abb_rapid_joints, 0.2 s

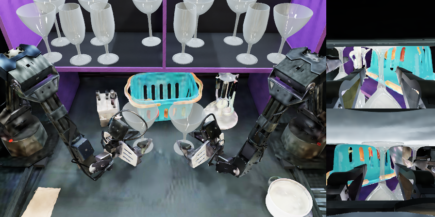R joints 30 29 42 -98 75 161, 3 -72 49, 72 67 -20, -68 73 -1, 52. L joints -31 29 41 95 75 -159, 7 72 50, 73 -65 -19, 66 75 1, 51. Camera -635 2 745, 75 0 -66, 1 -100 1
T_ROB_R: MoveAbsJ [30.2,28.9,41.8,-97.6,75.3,160.8], vmax, fine, tool0;
T_ROB_R: g_MoveTo 51.6;
T_ROB_L: MoveAbsJ [-30.7,28.6,40.9,95.2,74.7,-158.7], vmax, fine, tool0;
T_ROB_L: g_MoveTo 51.2;

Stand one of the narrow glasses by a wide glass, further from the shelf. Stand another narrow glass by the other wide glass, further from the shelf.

T_ROB_R: MoveAbsJ [33.0,27.8,42.5,-94.7,76.2,160.2], vmax, fine, tool0;
T_ROB_R: g_MoveTo 51.7;
T_ROB_L: MoveAbsJ [-33.1,27.2,42.5,92.5,75.5,-158.4], vmax, fine, tool0;
T_ROB_L: g_MoveTo 51.3;
